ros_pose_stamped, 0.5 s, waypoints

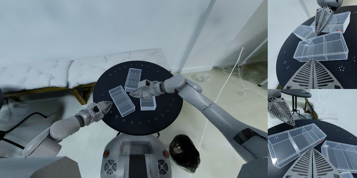R 465 37 60, 25 72 -65, 97 -12 23, 0. L 391 174 59, 69 -39 -61, -70 -56 -44, 0. Base. Head 0 54. Camera 48 24 685, 60 0 -80, 0 -100 1
right_pose: {position: {x: 0.4654, y: 0.0371, z: 0.0598}, orientation: {x: -0.649, y: -0.637, z: -0.372, w: 0.186}}
right_gripper: {position: 0.0000}
left_pose: {position: {x: 0.3906, y: 0.1744, z: 0.0589}, orientation: {x: -0.765, y: 0.467, z: -0.444, w: 0.016}}
left_gripper: {position: 0.0000}
base: {forward: 0.0000, left: 0.0000, turn_left: 0.000}
head: {pan: 0.000, tilt: 0.941}

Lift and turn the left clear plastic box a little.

right_pose: {position: {x: 0.4612, y: 0.0506, z: 0.0394}, orientation: {x: -0.646, y: -0.639, z: -0.376, w: 0.182}}
left_pose: {position: {x: 0.4011, y: 0.1607, z: 0.0375}, orientation: {x: -0.763, y: 0.469, z: -0.445, w: 0.017}}
base: {forward: -0.0001, left: 0.0001, turn_left: 0.000}
